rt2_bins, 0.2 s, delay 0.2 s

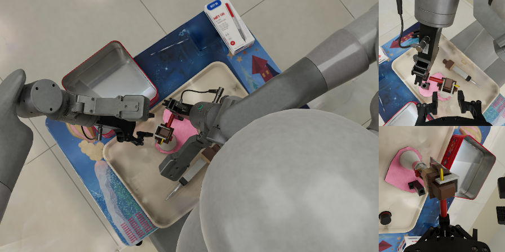R 290 -21 202, 45 18 -88, 75 47 48, 0. L 289 55 268, -44 -52 -73, -78 63 2, 34. Camera 107 74 1241, 13 -9 -99, -59 -81 0

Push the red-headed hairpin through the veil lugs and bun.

0 127 129 128 128 128 128 255 128 128 128 128 128 128 135
